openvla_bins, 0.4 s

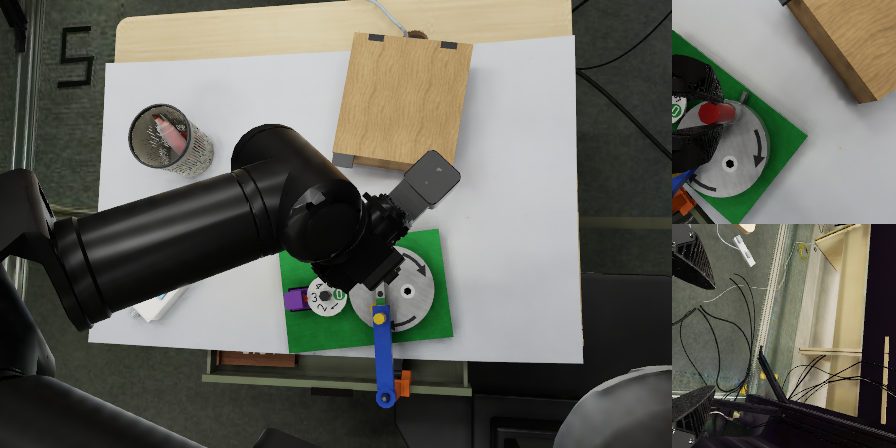R 664 -262 597, -10 -73 68, 96 -26 -13, 92. L 57 46 771, 16 10 98, 68 71 -19, 21. Camera 865, -17 -10 -98

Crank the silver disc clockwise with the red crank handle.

128 128 128 128 128 128 255 143 128 125 128 128 128 16
